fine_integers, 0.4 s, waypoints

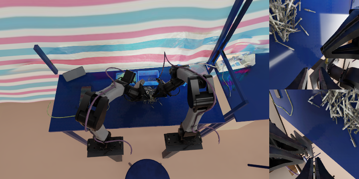R 247 -82 107, -21 78 -58, -10 -61 -78, 2. L 235 -37 109, -11 -77 -63, -8 -62 78, 14. Camera -172 44 973, 48 -1 -88, -6 -100 -2
24742,-8167,10724,-22092,-15,2908,195,23468,-3691,10896,22481,-1533,-757,1360

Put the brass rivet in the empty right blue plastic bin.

30809,-15429,10668,-24489,-3648,722,0,23927,-1557,9243,25352,1472,-422,1303
